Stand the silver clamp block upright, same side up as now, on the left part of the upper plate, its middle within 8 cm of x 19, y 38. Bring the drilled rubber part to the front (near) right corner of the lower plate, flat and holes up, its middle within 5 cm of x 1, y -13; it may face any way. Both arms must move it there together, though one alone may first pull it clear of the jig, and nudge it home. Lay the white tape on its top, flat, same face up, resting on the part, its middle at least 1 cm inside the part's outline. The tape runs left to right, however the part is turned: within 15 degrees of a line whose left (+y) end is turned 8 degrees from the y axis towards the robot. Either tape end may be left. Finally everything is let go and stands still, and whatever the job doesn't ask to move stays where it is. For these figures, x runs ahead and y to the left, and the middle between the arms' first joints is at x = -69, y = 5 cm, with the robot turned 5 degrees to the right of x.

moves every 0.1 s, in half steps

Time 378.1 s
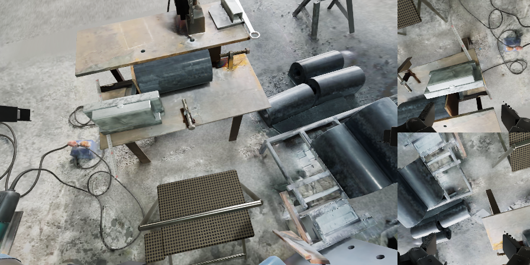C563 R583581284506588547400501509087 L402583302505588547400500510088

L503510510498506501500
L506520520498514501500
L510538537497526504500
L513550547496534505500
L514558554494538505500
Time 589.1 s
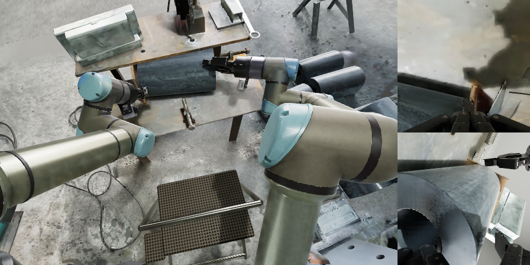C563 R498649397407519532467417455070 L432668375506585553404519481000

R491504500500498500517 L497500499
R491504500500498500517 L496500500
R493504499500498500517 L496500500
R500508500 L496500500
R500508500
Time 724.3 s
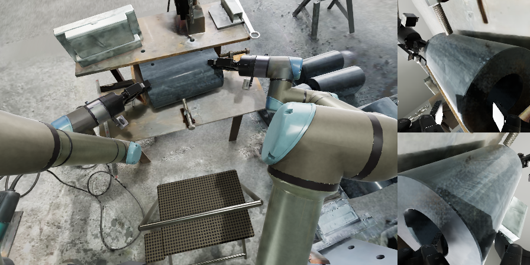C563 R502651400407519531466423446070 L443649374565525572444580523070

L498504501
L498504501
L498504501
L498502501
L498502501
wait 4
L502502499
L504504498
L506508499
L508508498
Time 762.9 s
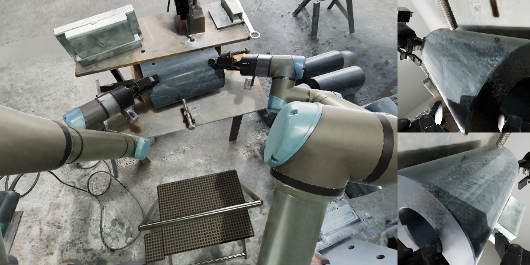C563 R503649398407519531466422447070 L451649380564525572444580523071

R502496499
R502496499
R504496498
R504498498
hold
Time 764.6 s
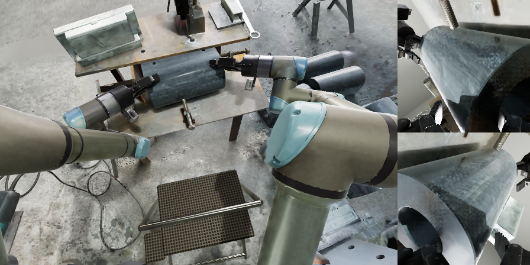C563 R504649397407519531466422447070 L451648380565525572444580523071

R502500499
hold
R502500499
R502500499 L503502501
R504500498
hold
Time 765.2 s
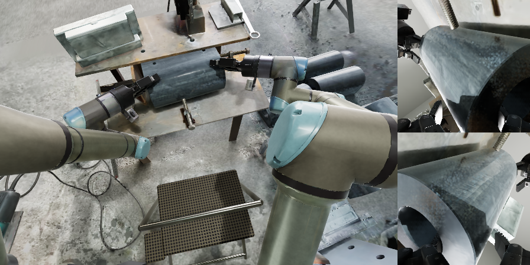C563 R504649397407519531466422447070 L451648380565525572444580523071

R501500497 L501502502
hold
R501500497
hold
R501500497
R501500497 L502502504
R503500496 L502502504
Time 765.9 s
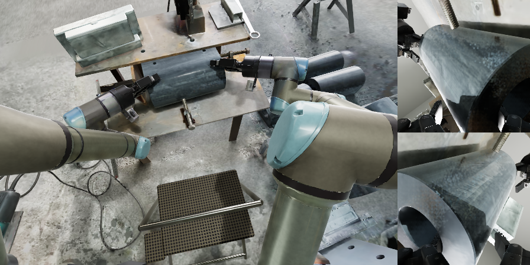C563 R505649396407519531466422447070 L451648380565525572444580523071

L502502504
L501504502
L501504502
R501500497 L501504502
L501504502
L501504502
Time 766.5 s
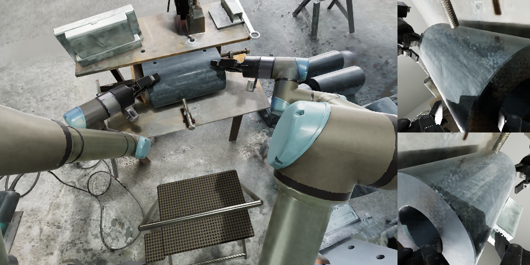C563 R505648396407519531466422447070 L451648381565525572444580523071

R502500499 L503504501
L503504501
R501500497 L503504501
R501500497 L501504502
L501504502
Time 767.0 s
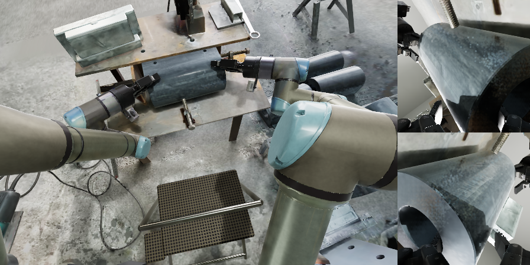C563 R505648395407519531466422447070 L451648381564525572444580523071

R501500497 L501504502
L503504501
R503500496 L503504501
L503504501
L503504501
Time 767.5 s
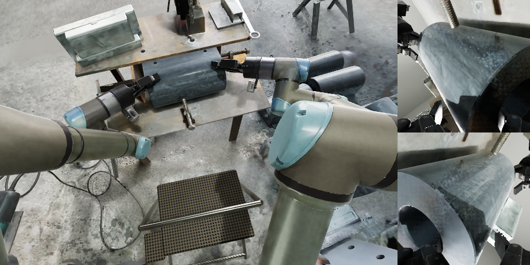C563 R506648395407519531466422447070 L452648381564525572444580523071

L504504503
R502500499 L504504503
R503500496 L504504503
L503504501
L503504501
R502502499 L503504501
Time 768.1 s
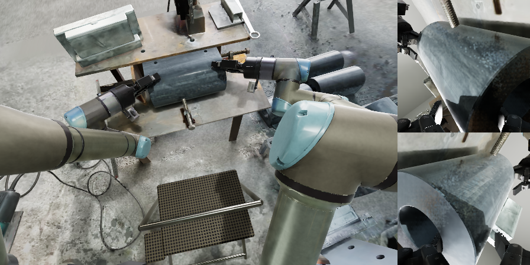C563 R506648394407519531466422447070 L452648381564525572444580523071

R501502497 L503504501
L503504501
R501504497 L503504501
R499504498 L503504501
R499504498 L504504503
R499504498 L504502503
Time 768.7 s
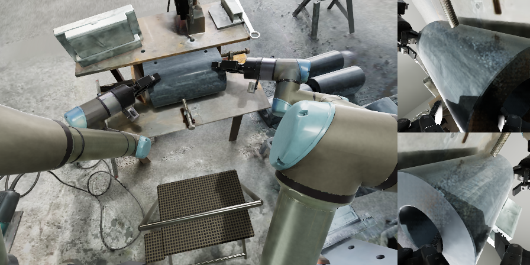C563 R506649394407519531466423447070 L452648381564525572444580523071

R499504498 L503502501
R499506498
R500504500
R498504501
R498504501
R498504501
R499504498
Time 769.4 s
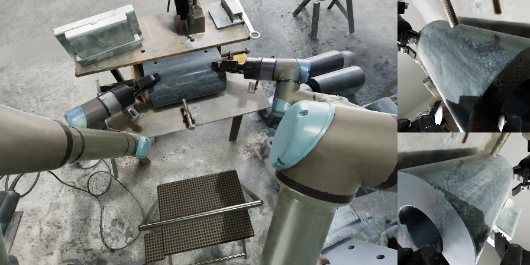C563 R506649394407519531466422447070 L452648381564525572444580523071

R499504498
R500504500
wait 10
R500498500 L503502501
L504504500
R502496499 L504504500
R502494499 L504504500
R502492499 L506502499
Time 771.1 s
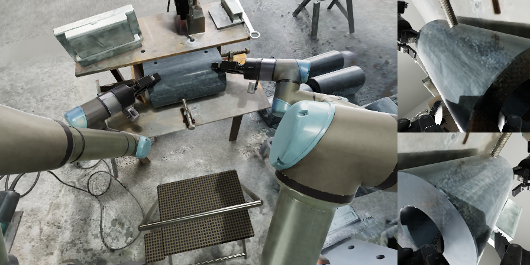C563 R506649394407520531466422447070 L451649381564525573444580522071

R504492498 L506502499
R504492498 L507502501
R504492498 L507502501
R504494498 L507502501
R500500500 L500500500
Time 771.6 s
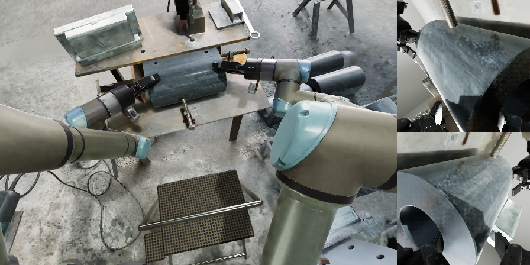C563 R506649394407520531466422447070 L451649381564525573444580522071

R500500500 L500500500
L500502500
L501504497
L500506500
L500508500
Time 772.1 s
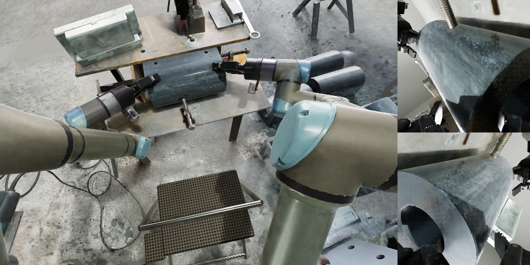C563 R506649394407520531466422447070 L451649381564525572444580523071

L500510500
L502510499
L502510499
L493506495
L486500489
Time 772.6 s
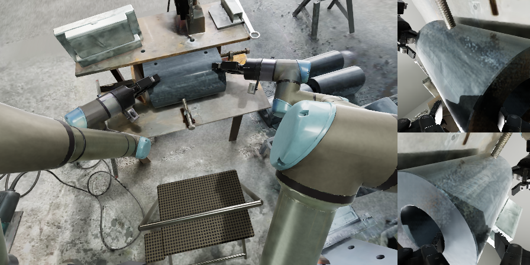C563 R506649394407520531466422447070 L451650380565525572444580523071

L487500488
R500496500 L491500496
R500494500 L494500496
R500494500 L495500503
R502494499 L495500503
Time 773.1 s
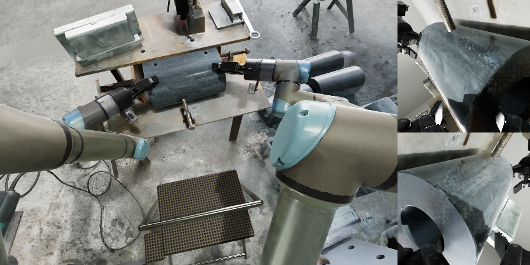C563 R506650394407520531466422447070 L450650379565525572444580523071

R500494500 L495500503
R501494502 L496500502
R501494502
R501496502
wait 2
R500496500
R501494502 L496498502
R501494502 L496498502
R501492502 L496496502
R500492500 L496498502
R500492500 L498498501
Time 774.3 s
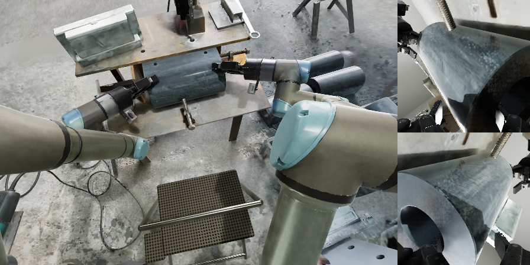C563 R506649394407519531466422447070 L450649379565525572444580523071

R500492500 L498498501
R500492500
R500492500
R500494500
R500494500
R500496500
R500496500
R500496500
R500496500
R500496500
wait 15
R502496499
R502496499
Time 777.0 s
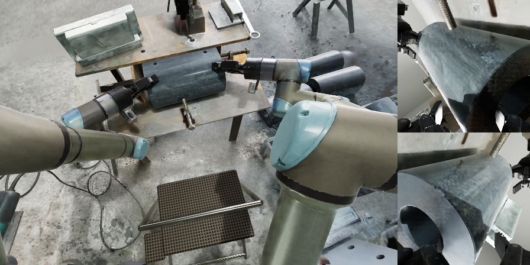C563 R506648393407520531466422447070 L450649379565525572444580523071

R503494501 L500502500
R503494501
R503494501
R503494501 L500504500
R504494500 L500504500
R504494500 L500504500
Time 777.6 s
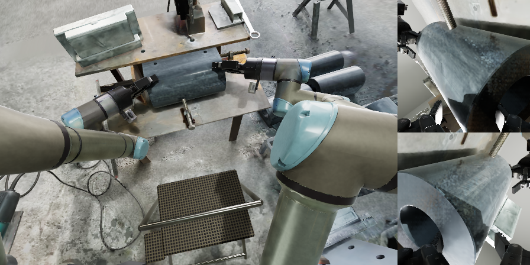C563 R506648393407520531466422447070 L450649380565525572444580523071

R504494500 L501504502
R504496500 L503506501
R504496500 L503506501
R504496500 L503506501
R504496500 L501506502
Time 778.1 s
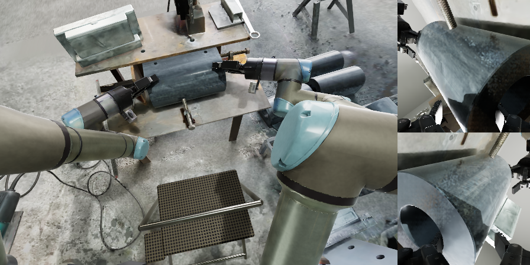C563 R507648393407520531466422447070 L450649380565524572444580523070

R504496500 L501506502
R504494500 L503504501
R504494500 L503504501
R504494498 L503504501
R504496498
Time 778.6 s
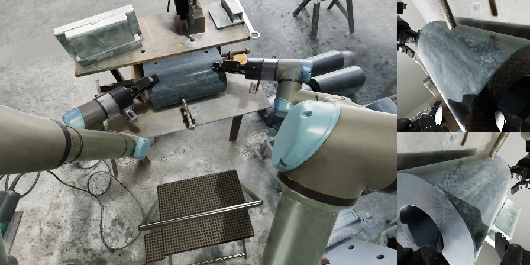C563 R507648393407520531466422447070 L450649380564525572444580523070

R504496498
R504494500
R504494500
R500500500 L500500500
hold
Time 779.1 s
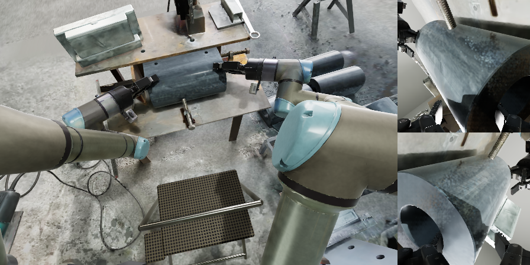C563 R507648393407520531466422447070 L450649380564525572444580523070

R498502501
R498506501
R498508501
R500510500
R499510498
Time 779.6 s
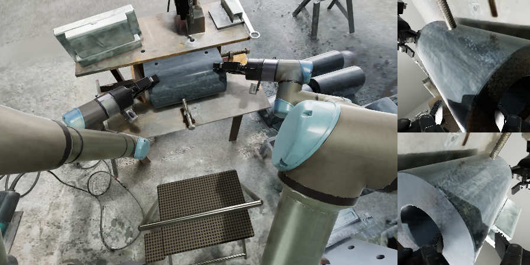C563 R508649393407520531466423447070 L450649380565525572444580523070

R491506505
R483506511
R483506511
R486506503
R489504497
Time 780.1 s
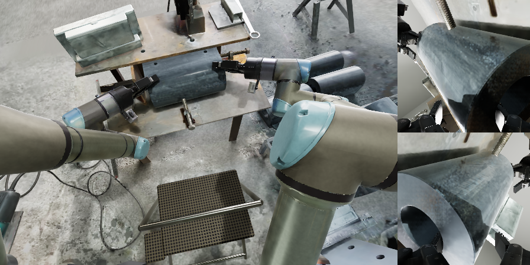C563 R507649395407520532465423447070 L450649380564525572444580522071

R490504498
R490504498
R490504498
R492504497
R492504497
R492504497
R492504497
R492504497
R492504497
R492506497 L500500500
R492506497 L500502500
R492506497
R492508497 L500504500
R492508497 L500504500
R492508497 L500506500
R492510497 L500506500
R492510497 L500508500
R492510497498498501505 L501508502
